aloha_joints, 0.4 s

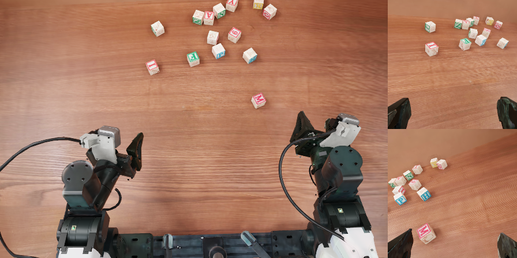R joints 2 36 9 8 4 21, 281 -253 167, 94 -5 -33, -16 -94 -31, 71. L joints -2 29 10 -3 17 -4, 256 194 173, 89 -31 -34, -26 -95 18, 67. Camera 30 19 905, 31 2 -95, -2 -100 -3
[-0.027, 0.503, 0.172, -0.047, 0.290, -0.077, 0.73, 0.028, 0.624, 0.155, 0.141, 0.078, 0.366, 0.78]

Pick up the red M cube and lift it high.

[0.062, 0.782, 0.317, 0.003, 0.586, 0.201, 0.73, 0.087, 0.960, 0.293, 0.216, -0.061, 0.119, 0.78]
